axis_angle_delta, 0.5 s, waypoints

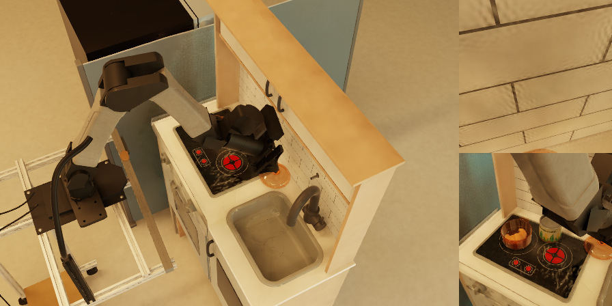R 480 -122 66, 78 -20 -59, -25 -97 0, 48. Camera 24 -766 1139, 27 54 -80, 89 -45 0

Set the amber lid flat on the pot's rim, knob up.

position: 0.4 -0.3 -2.8; rotation: 0.17 0.96 -0.24 2.2; gripper: 4.8
